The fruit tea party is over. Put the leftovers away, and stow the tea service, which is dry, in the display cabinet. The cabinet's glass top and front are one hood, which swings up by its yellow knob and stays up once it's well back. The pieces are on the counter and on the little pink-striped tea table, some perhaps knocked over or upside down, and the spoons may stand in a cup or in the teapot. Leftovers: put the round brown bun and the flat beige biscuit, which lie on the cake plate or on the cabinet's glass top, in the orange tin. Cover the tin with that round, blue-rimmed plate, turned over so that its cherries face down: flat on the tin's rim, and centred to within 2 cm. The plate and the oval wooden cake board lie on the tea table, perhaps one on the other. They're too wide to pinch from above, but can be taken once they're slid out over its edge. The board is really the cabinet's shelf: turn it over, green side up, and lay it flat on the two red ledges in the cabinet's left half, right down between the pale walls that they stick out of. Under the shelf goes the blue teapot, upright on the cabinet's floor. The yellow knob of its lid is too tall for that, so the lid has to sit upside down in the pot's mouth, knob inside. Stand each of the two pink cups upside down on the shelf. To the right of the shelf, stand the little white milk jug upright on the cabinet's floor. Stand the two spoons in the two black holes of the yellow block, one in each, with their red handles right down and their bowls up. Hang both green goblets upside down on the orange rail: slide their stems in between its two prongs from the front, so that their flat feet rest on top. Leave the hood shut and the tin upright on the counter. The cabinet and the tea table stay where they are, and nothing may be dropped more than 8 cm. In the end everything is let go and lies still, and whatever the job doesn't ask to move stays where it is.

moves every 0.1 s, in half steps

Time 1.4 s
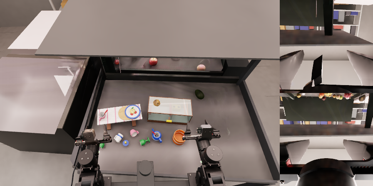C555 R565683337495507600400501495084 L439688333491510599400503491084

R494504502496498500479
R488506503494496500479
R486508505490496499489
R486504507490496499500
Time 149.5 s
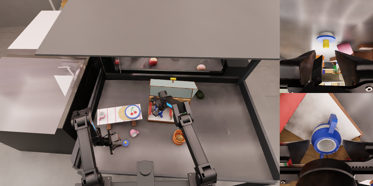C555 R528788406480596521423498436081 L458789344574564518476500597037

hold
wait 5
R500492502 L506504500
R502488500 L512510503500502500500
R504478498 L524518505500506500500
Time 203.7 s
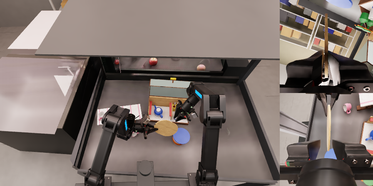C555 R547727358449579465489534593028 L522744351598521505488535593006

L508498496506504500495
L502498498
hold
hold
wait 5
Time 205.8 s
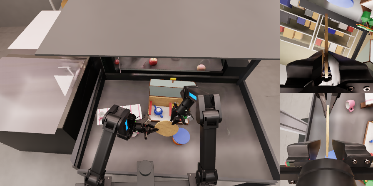C555 R542734356455581464488534593028 L523743351598521504489533594006

R494512498
R496512496
R494514496
R492516494
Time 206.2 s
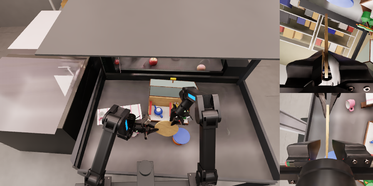C555 R541735355455582464488534593028 L523743351598521504489533594006

R494512496
R496508498
R496504498
R496504498
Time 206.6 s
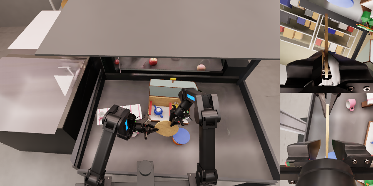C555 R540737354455582464488534593028 L523743351598521504489533594006

hold
R500502500502500502471
R500502500502500502471
R500500500500500502485
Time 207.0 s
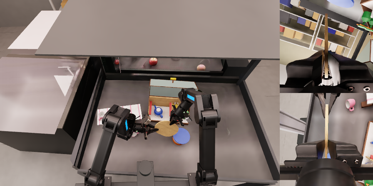C555 R540737355455582465488534593006 L523743350598520504490533594006

R500500498500500500495
R500500498500500500495
R500500498500500500495
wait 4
L500500502500500502514
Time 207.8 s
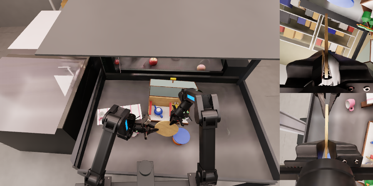C555 R540737354455582465488534593006 L523743350598521504490533594007

L500500502500500502514
L500500502500500500511
L500504498
L500504498
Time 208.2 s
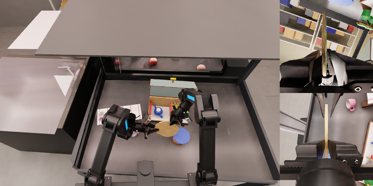C555 R540737354455582464488534593006 L523743351598520504490532594018

L500504498
L500504496
L490502497
L480500499
R498502506504502498495 L462496498
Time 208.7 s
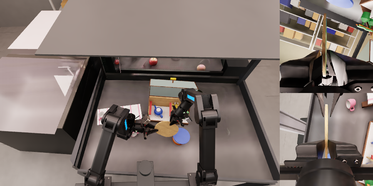C555 R540737354455582465488534593006 L521743350598521504489534594018

R498504508508502498495 L452488497
R495508516516506495495 L452484497504498504500
R493514520521508491495 L458486496504496506500
R488520531531512488495 L466490498507488514500
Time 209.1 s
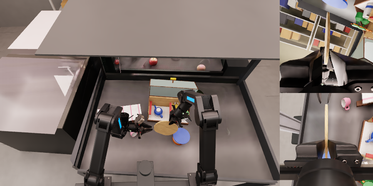C555 R539739356458587474491525596006 L512741351597524508485533593018

R486524537537514486495 L468492504509482521500
R484524545541516486495 L463490512511478527500
R481522549543516484495 L457490516509478528500
R481520551543516484495 L449492519506480530540
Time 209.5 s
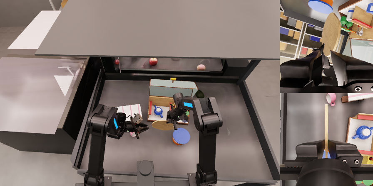C555 R536743361465594498500503600006 L505739353590539521468524591025

R481520551545516484495 L443492521506480532540
R481518551545516486495 L437492523504484534539
R481516553547516486495 L433494524502486536520
R479514555547516486495 L429494524500488536508
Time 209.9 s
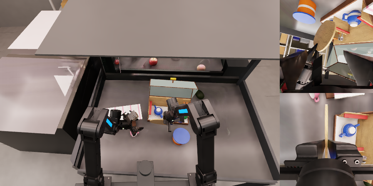C555 R532748367476594523507478597006 L493737358576556532453514587070

R481512555547516486495 L426494528500490536500
R488504543532512492495 L453496518501496524500
R492506538530512492495 L451498515499498522500
R490508540535514490495 L441496521499498526500
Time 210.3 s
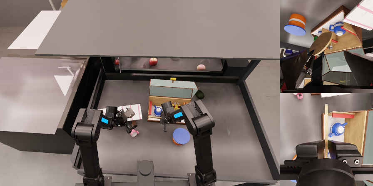C555 R530750373485589543511459590006 L483737362564569534448507585071

R492508532531512490495 L449492523499498524500
R490504534530510492495 L447496523499498524500
R492504540535512490495 L441498521495500526500
R494504534530512492495 L445498519497500524500
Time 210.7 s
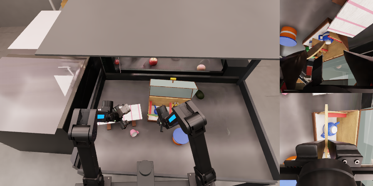C555 R527753377493582557511444582006 L471737367552578534446499584071

R494502532532512492495 L441502521495502524500
R494502534537512490495 L437506523493504526500
R494502530532512492495 L447504519493504522500
R496500530532512492495 L443510517491504524500
